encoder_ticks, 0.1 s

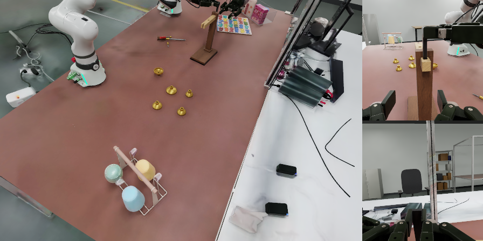R joints 87 48 -26 -75 -79 111 123, 493 141 334, 99 -12 1, -12 -99 -4, 18. L joints 4 29 -12 -108 -69 98 136, 538 219 251, -25 -93 -25, -96 26 0, 70. Camera 848 -1136 859, -22 56 -80, 89 45 7
3041,2599,1754,1197,1152,3315,3445,18,2092,2374,1907,815,1268,3165,3591,70

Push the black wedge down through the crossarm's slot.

3037,2619,1758,1207,1154,3313,3434,0,2092,2374,1907,815,1268,3165,3591,70
